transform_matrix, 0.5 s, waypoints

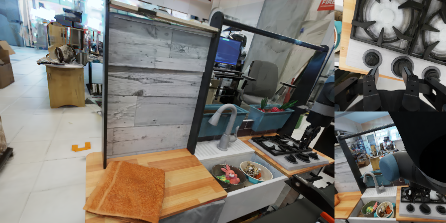R 597 -351 196, 1 1 -100, 25 -97 0, 44. Camera 268 480 504, 84 -39 -37, -36 -92 15
matrix: 0.969 0.247 0.005 0.597 0.247 -0.969 0.006 -0.351 0.007 -0.004 -1.000 0.196; gripper: 0.044

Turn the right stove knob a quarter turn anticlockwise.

matrix: 0.940 -0.341 -0.004 0.594 -0.341 -0.940 0.007 -0.415 -0.006 -0.005 -1.000 0.183
